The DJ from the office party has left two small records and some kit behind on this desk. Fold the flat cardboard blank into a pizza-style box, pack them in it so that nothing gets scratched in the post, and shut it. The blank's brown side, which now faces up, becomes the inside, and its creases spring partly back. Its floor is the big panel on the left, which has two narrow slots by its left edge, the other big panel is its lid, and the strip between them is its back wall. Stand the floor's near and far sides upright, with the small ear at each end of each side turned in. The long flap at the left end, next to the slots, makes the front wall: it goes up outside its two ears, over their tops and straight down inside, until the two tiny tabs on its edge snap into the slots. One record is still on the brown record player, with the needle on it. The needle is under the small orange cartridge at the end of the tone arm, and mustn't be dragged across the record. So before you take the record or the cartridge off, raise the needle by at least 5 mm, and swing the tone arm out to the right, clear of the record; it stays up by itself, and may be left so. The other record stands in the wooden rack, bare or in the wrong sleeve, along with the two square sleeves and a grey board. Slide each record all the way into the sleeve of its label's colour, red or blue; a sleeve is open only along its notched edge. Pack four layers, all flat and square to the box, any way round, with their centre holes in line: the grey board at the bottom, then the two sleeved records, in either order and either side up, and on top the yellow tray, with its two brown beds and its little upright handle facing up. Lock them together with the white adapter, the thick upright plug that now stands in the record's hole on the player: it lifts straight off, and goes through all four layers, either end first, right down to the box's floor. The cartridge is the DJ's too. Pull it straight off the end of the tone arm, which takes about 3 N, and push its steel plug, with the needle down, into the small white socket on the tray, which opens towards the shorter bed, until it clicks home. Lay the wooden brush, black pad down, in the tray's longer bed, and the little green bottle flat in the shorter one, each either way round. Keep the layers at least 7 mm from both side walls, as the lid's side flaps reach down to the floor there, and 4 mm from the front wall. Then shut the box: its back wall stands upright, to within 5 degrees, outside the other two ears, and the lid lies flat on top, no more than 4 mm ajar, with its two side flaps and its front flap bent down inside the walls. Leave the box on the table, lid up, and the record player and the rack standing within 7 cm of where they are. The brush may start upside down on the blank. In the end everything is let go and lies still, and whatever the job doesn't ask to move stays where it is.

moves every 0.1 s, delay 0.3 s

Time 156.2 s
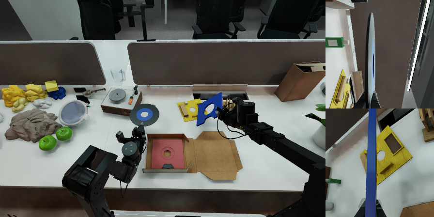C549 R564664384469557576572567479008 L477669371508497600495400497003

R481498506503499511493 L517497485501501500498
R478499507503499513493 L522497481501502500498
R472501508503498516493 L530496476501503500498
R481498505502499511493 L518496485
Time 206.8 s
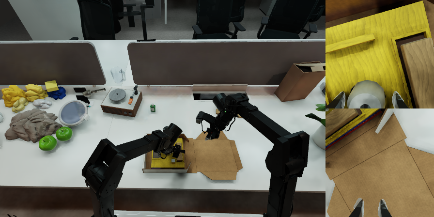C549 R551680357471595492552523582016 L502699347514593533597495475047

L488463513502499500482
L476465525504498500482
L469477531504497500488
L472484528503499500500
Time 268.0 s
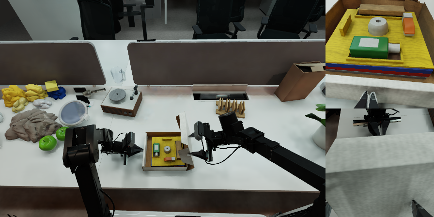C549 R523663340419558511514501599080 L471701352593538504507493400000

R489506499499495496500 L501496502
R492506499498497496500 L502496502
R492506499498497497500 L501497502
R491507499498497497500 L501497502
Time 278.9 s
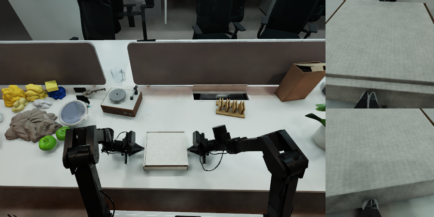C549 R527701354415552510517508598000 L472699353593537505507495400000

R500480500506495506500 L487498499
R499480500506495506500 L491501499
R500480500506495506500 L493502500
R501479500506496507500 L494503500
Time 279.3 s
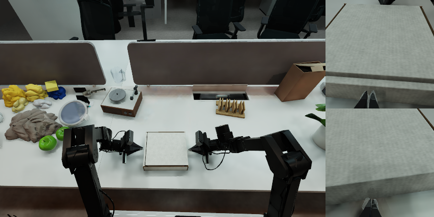C549 R530700353414551509515508598000 L470697353593536504506495400000

R501479501506496507500 L494503500
R499480500506495506500 L494503500
R496482500505495506500 L494503500
R494482501506495507500 L495503500
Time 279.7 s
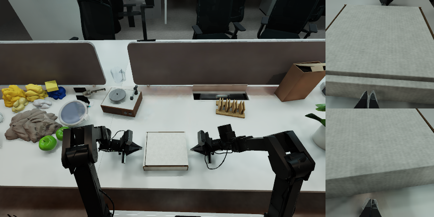C549 R532699353414551510516508598000 L469697353593536504506495400000

R494482502506496507500 L497503500
R494482502506496507500 L498503499
R493482501506496506500 L499502499
R495486501505497505500
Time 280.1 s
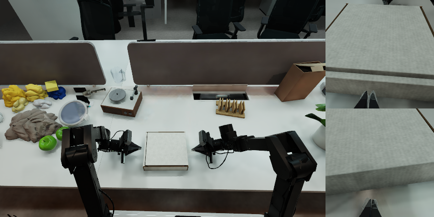C549 R533699353414551509515508599000 L468697353593536504507495400000

R497491501503498503500
R498496500
R499498500
hold
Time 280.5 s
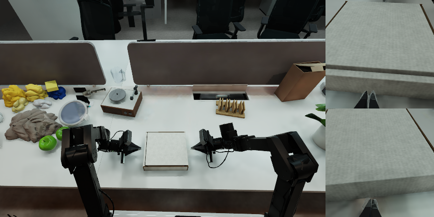C549 R532695353412547509512505599000 L468697353593537504507495400000

hold
L502486501499495506500
L504473501497490512500
L516472505497486516500
L527484505495485517500
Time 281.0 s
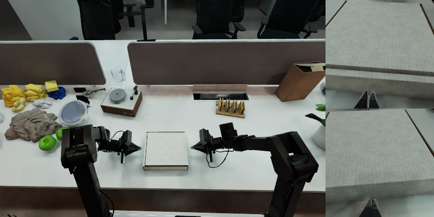C549 R531694353411546508512504599000 L468697352592538505507494400000

L533496506494484517500
L530499508496484515500
L520500508497487510500
L508503507499492505500
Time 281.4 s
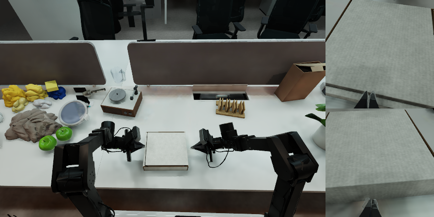C549 R531694353411546508512504599000 L474689351582556514521494402000

L502506506500496501500
L501508504
L502509504
L502507504
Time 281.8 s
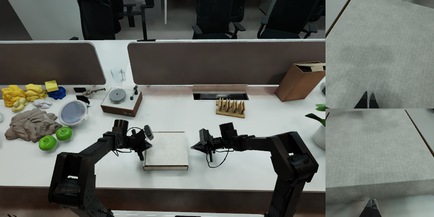C549 R531694353411546508512504599000 L481690352572566520533493406000

L502506505
L501505505
L501505504
L501503503
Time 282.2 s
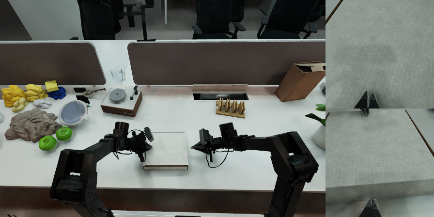C549 R531694353411546508512504599000 L481694352572566521534492406000

L500503502
L499496502
L499489502
L499490501
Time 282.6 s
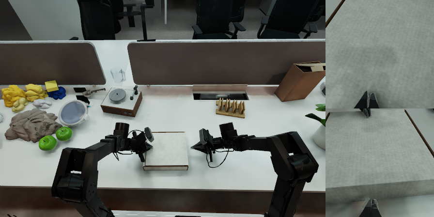C549 R531694353411546508512504599000 L481695352573565522534494406000

L500491502
L501495502
L501495502
L501495503
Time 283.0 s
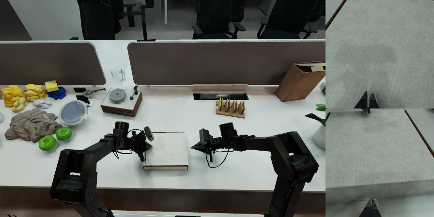C549 R531694353411546508512504599000 L481693352572566521534493406000

L501495503
L501496503
L501497502
L501498501
hold
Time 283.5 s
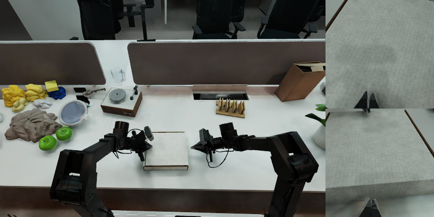C549 R531694353411546508512504599000 L481693352572566522534493406000

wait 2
R501485500500503499500 L496481501501497500500
R503470501499506499500 L491463501500495500500
R507472503498513498500 L483466502499488501500
R510485504495519496500 L476483500497481501500
R513493506494522495500 L471496500496477501540
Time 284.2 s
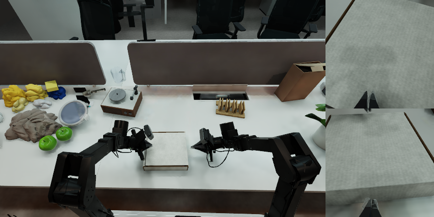C549 R531690353411545510513503599000 L480688353572565524536495407000

R514492508495523496500 L470496504497476501540
R516493509495523496540 L469496506498476501540
R516494509495523496540 L469496505498476501540
R517495509496523496540 L468497505498476501540
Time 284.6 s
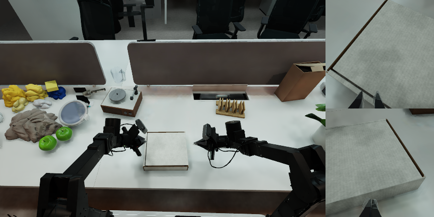C549 R535683354417549525532507594000 L472679353565566538555494417019

R518496508496523496540 L469496505498477501529
R519496509496523496540 L468496505499477501512
R519496509495523496529 L468496505499476501500
R520497507495524496513 L468496505499476501500
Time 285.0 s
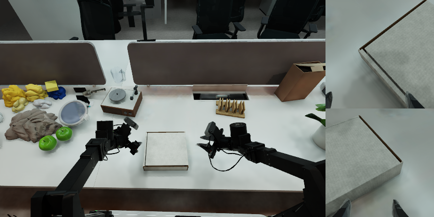C549 R541680355428555542556509583049 L462677354551567554577494436077

R520497506495524496500 L468496505499476501500
R521497507495524496500 L467496504499476500500
R521497507495523497500 L467496504499476500500
R521495507496524497500 L467495504499476501500
